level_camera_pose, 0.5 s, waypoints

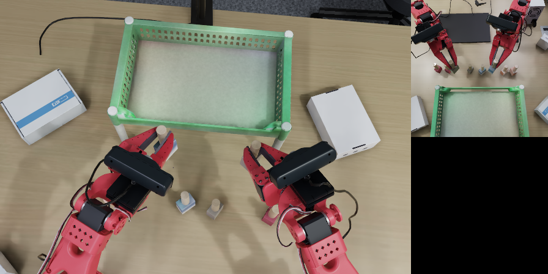R 80 612 214, -38 47 79, 89 -5 45, 13. L -46 595 230, 47 36 81, -85 -6 52, 13. Camera 831, 2 93 36, 100 -2 0
R520653304462547579589495545013 L489649308547536581415494552013

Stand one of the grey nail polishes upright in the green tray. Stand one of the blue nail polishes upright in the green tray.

R525651329476547585595495530000 L495648333542535584412495547000
